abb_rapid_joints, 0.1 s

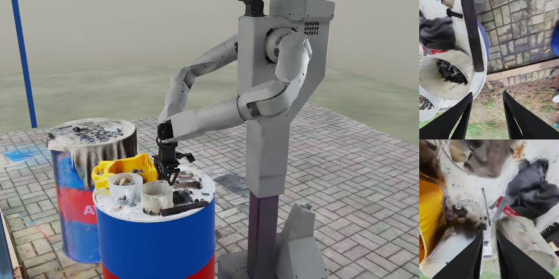R joints -59 -23 97 80 65 44 47, 552 36 95, 13 7 -99, -49 87 0, 21. L joints 66 54 -92 -89 -40 -47 57, 574 287 189, 0 0 -100, 0 100 0, 49. Torso joints -30. Base. Camera 881 1727 900, -30 -89 -34, -95 31 0
T_ROB_R: MoveAbsJ [-59.4,-22.9,96.5,79.6,65.2,44.1,47.0], vmax, fine, tool0;
T_ROB_R: g_MoveTo 21.1;
T_ROB_L: MoveAbsJ [65.8,54.4,-91.9,-89.1,-40.0,-47.0,57.3], vmax, fine, tool0;
T_ROB_L: g_MoveTo 49.1;
Set_torso [-30.0];
Set_base [0.0,0.0,0.0];

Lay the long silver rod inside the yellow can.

T_ROB_R: MoveAbsJ [-58.8,-23.7,98.3,79.4,70.7,44.2,41.5], vmax, fine, tool0;
T_ROB_R: g_MoveTo 21.6;
T_ROB_L: g_MoveTo 50.3;
Set_base [-0.1,0.0,0.0];
